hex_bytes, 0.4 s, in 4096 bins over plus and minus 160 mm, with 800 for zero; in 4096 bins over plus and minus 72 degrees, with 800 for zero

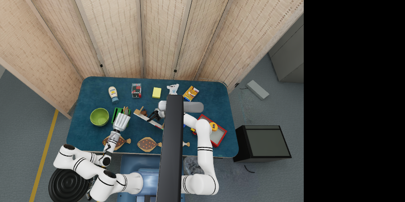R -3 1139 425, -92 31 -22, 12 78 61, 63, tips -32 63 139, -36 140 137, -30 80 72, -46 84 67, -64 89 60. L -160 1070 385, 36 88 30, 36 -43 83, 33, tips 34 76 135, 39 125 133, 32 81 71, 49 85 65, 65 90 57. Camera 1297, 1 89 45, 100 -2 0

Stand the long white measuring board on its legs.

7F57F77FA7FA7F580399B80080080080080080080080080080080080080080080052A9DCA9B7378B492CB06800800800800800800800800800800800800800800800
